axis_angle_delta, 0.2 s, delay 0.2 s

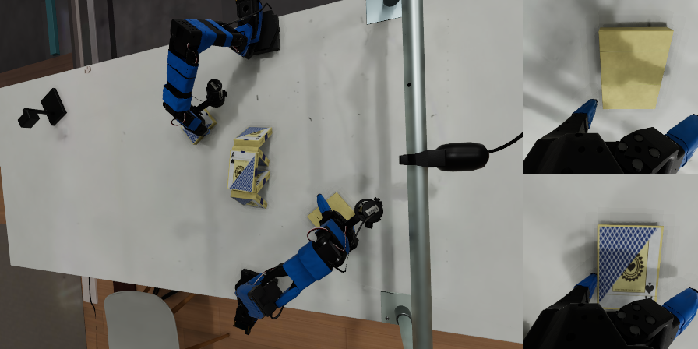R 161 -108 17, 14 18 -97, 67 -74 -4, 85. L -214 109 38, -11 -10 -99, 67 -74 0, 84. Camera -251 -32 645, 36 7 -93, -93 -1 -36

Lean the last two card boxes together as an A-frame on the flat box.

right position: -0.8 -0.1 0.3; rotation: -0.80 0.60 0.06 6.0; gripper: 8.5
left position: -0.1 -0.1 0.3; gripper: 8.5
